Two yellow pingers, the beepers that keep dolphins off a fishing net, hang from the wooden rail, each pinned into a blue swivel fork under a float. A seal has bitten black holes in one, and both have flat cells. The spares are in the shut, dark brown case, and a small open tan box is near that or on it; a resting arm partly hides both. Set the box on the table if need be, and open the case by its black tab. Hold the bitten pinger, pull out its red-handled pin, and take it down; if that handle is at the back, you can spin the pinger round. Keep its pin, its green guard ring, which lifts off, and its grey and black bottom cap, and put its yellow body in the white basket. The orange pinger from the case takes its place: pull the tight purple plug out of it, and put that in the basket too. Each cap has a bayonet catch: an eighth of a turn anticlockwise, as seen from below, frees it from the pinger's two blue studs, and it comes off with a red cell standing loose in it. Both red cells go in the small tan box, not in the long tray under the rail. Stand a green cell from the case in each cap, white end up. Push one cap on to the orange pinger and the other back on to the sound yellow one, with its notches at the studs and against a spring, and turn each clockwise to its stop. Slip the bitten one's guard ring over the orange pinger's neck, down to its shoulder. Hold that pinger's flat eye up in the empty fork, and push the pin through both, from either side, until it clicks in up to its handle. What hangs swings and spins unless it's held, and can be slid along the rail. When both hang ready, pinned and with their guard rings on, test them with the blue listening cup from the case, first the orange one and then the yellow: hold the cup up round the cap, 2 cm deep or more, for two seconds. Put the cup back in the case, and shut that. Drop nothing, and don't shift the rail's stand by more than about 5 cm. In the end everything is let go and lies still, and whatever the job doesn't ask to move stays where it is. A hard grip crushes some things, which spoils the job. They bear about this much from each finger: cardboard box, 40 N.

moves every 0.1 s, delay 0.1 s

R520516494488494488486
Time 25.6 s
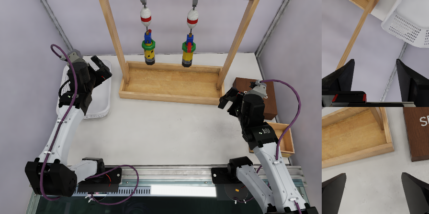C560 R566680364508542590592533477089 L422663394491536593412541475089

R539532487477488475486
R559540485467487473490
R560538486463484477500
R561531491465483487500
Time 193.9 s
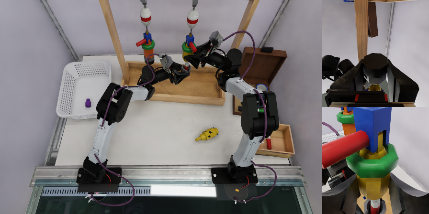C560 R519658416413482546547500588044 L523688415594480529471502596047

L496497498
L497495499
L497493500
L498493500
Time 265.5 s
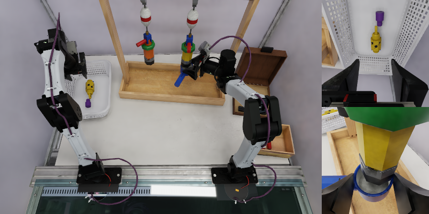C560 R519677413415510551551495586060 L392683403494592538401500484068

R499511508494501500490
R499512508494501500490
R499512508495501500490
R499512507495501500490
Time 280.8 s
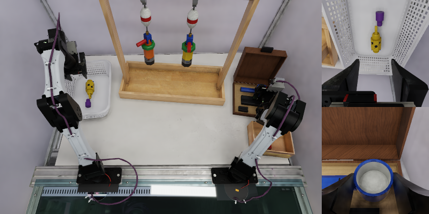C560 R627719409518513598598500482060 L392683403494592538401500484068

R499503498
R500503498
R500502498
hold
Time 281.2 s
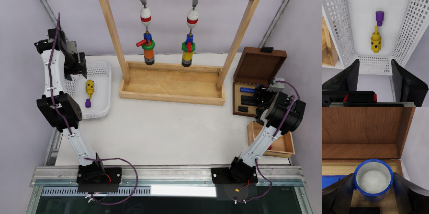C560 R627720408518513598598500482060 L392683403494592538401500484068

hold
hold
hold
R500502500500500500521
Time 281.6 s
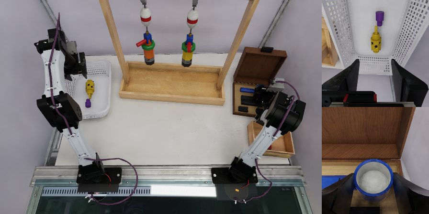C560 R627720408518513598598500482060 L392683403494592538401500484068

R500501500500500500521
R500501500500500500518
R500502500
R500503499
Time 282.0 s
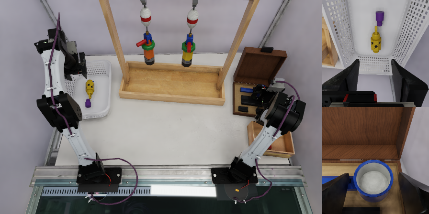C560 R627719408518512598598500482079 L392683403494592538401500484068

R500503499
R499502500
R499502500
hold
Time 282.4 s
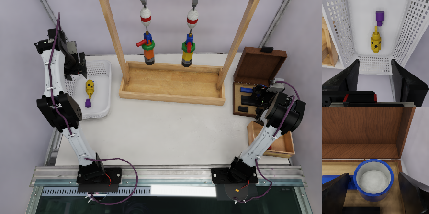C560 R627720408518513598598500482079 L392683403494592538401500484068

R500493493496501502500
R498486486493501504500
R495473485491501505492
R493460487490501505492
R492453496488502505494
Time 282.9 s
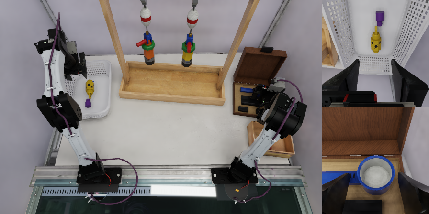C560 R625714405518518597598503482073 L392683403494592538401500484068

R489455503484502506500
R488450511481502506500
R483447514479501505500
R481447511478501505500
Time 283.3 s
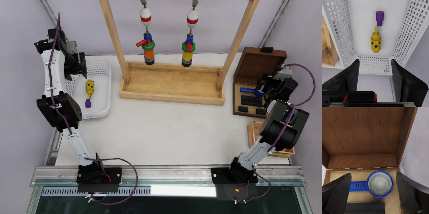C560 R623696410518528594598504480072 L392683403494592538401500484068

R481448507476502504500
R483435513483501501500
R485421522490500498500
R489448515493500498500
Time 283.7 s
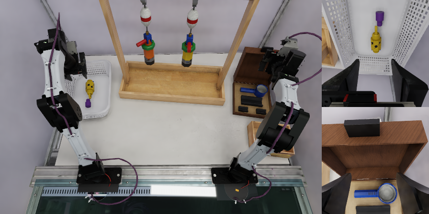C560 R620670419518535592598502480072 L392683403494592538401500484068

R493484503491500500500
R495516491488501502500
R497519491490501502500
R498508494494500500500
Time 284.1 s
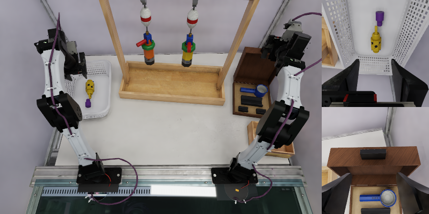C560 R618666421518540590598502480072 L392683403494592538401500484068

R498500496
R498497497
R498494499
R499492501
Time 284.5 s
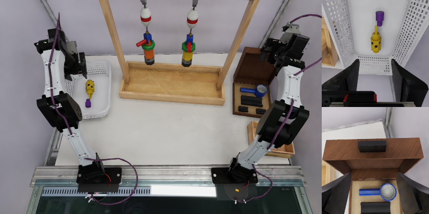C560 R618668419518544588598501480072 L392683403494592538401500484068

R499491502
R499493502
R499496501
R499498501
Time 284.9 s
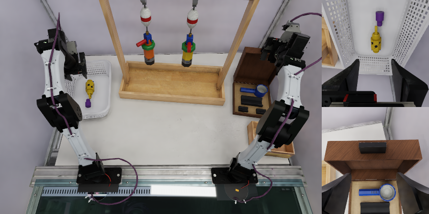C560 R618667420518543588598501480072 L392683403494592538401500484068

R500498500
R500498500
R500498500
hold
hold
R500498500
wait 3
R502499512
R503500524
R504503532
R505514533
R506525528497501502500
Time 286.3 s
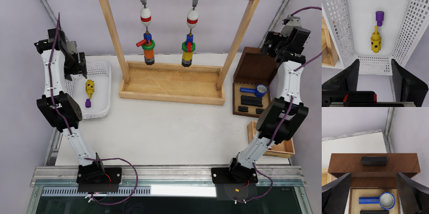C560 R618663427517540590598499482072 L392683403494592538401500484068

R507525526497501502500
R506524523
R505522522
R503518516
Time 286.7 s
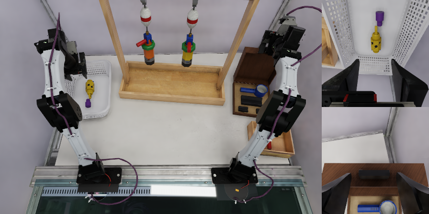C560 R620670434517542589598499482072 L392683403494592538401500484068

R502512511
R503506507
R502503506
R502503505
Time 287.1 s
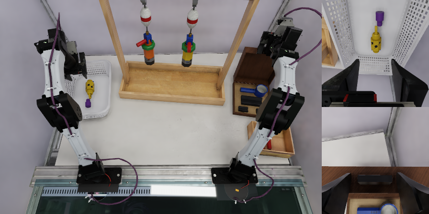C560 R620672435517543589598499482072 L392683403494592538401500484068

R502504505
R502505505
R501506503
R500505501
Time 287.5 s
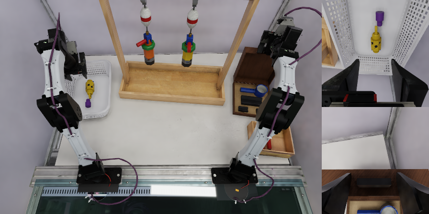C560 R621672436517542589598500481072 L392683403494592538401500484068

R500502500
hold
hold
R500501499499500500495
R500501499499500500495
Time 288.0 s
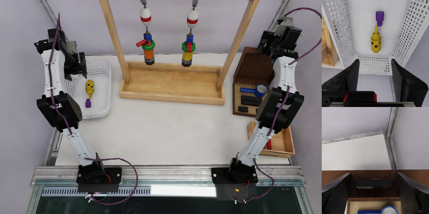C560 R621673437517542589598501481071 L392683403494592538401500484068

R500501499499500500494
R500501499499500500494
R500501499499500500494
R500501499499500500494
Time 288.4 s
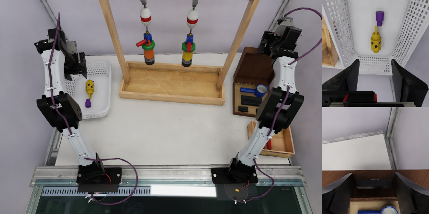C560 R621672437517542589598500481063 L392683403494592538401500484068

R499501499499500500494
R499502499499500500494
R499503499499500500494
R499503499499500500494
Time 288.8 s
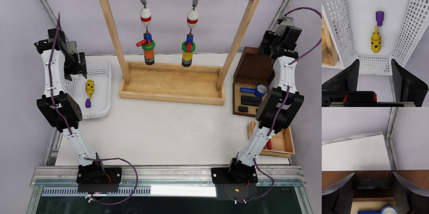C560 R621672437518542589598500481055 L392683403494592538401500484068

R500502499499500500494
R500502499499500500494
R499502499499499500494
R499502499499499501494
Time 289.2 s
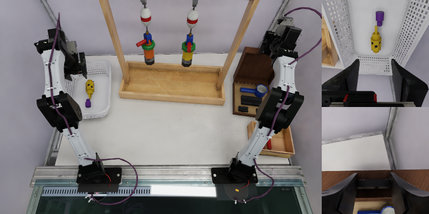C560 R621672437518542589598500480050 L392683403494592538401500484068

R499502499499499501495
R499502499499499501507
hold
hold
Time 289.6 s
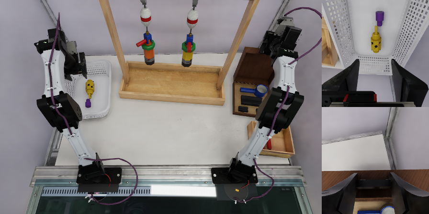C560 R621672437518542589598500480050 L392683403494592538401500484068

R500502499
R499502499
R499504489496500501500
R499507479493500502500
R496507468490500503500
R493506458487500503500
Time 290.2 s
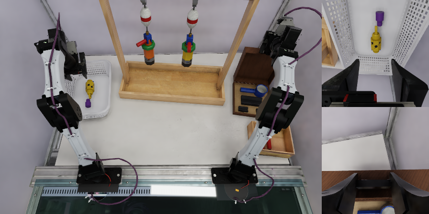C560 R621672436518543588598500480050 L392683403494592538401500484068

R489508446485500504500
R488509440484500504500
R487512436483500504500
R487515435482500504500
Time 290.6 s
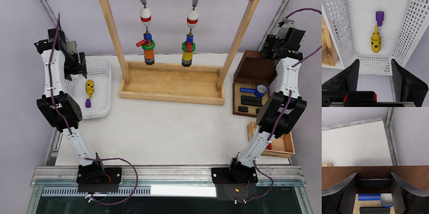C560 R618672424516552584598500481050 L392683403494592538401500484068

R487519433482500503500
R487523430481500503500
R487529429481500504500
R487533430480500504500
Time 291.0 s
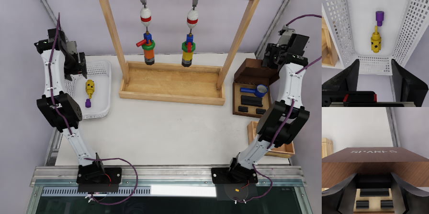C560 R615674408515563576598500481050 L392683403494592538401500484068

R489539434482500503500
R490542438482500502500
R492547443486500501500
R493549448489500501500
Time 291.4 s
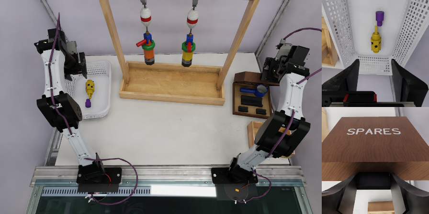C560 R612683392513573567598500481050 L392683403494592538401500484068

R494553454491500500500
R496552462493500499500
R499550472495500498500
R501546478498500497500
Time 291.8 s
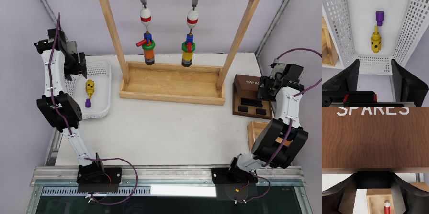C560 R609700377511581558598501480051 L392683403494592538401500484068

R503541485500500497500
R504537489502501497500
R504532493502501497500
R503531495502501497500
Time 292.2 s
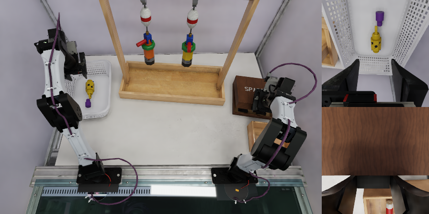C560 R608714371510584554598501481051 L392683403494592538401500484068

R502529496501501498500
R502530496500501499500
R502523497
R501517498500501500500
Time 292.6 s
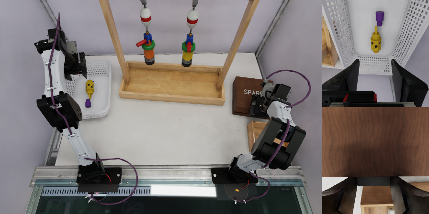C560 R608721369510585552598500481050 L392683403494592538401500484068

R502510500501501499516
R502507500501501499516
R502506500501501499513
R503504501
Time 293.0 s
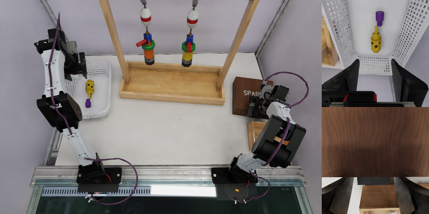C560 R608723369510585551598500481065 L392683403494592538401500484068

R503504501
R503504501
R498493493499501500500
R494480486496500502500
R493464484496500502500
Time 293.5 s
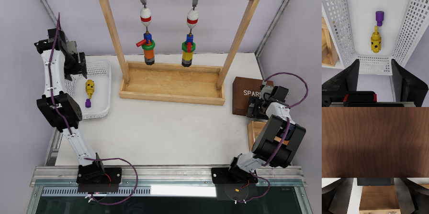C560 R607723368509586550598501481066 L392683403494592538401500484068

R494448485497500502500
R497437487
R496435484
R497433487500500500500
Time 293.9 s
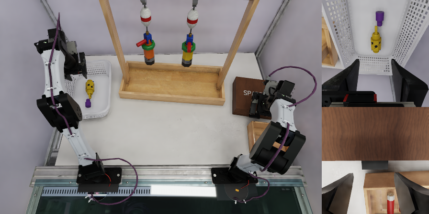C560 R607708367510586551598500480066 L392683403494592538401500484068

R499429492502500499500
R498448494
R497469492
R494490487498499502500
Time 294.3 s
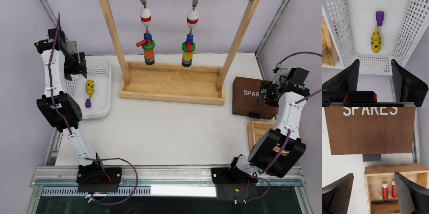C560 R609691368513583555598499479066 L392683403494592538401500484068

R494496488497499502500
R496494491
R496493493
R497492495
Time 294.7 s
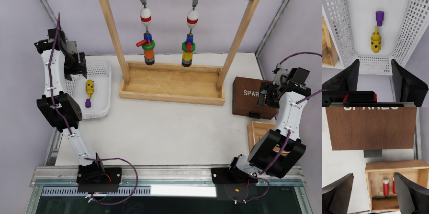C560 R608692366511585551598500479066 L392683403494592538401500484068

R498492497
R500493500
R501496501
R501499502
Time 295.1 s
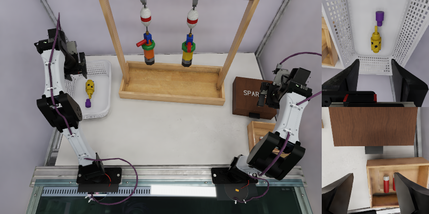C560 R607690365511585552598500480066 L392683403494592538401500484068

hold
hold
hold
hold
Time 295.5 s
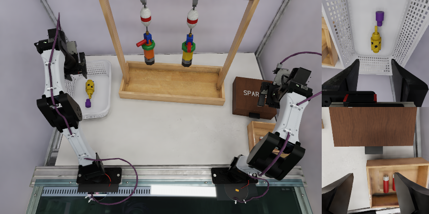C560 R607690365511584552598500480066 L392683403494592538401500484068

hold
hold
hold
hold
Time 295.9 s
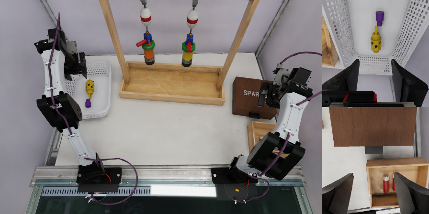C560 R607690365511584552598500480066 L392683403494592538401500484068

hold
hold
hold
hold
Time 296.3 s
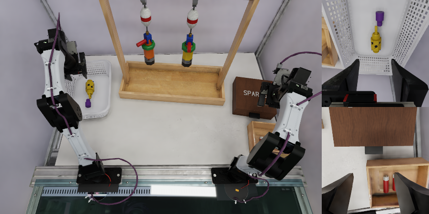C560 R607690365511584552598500480066 L392683403494592538401500484068

done
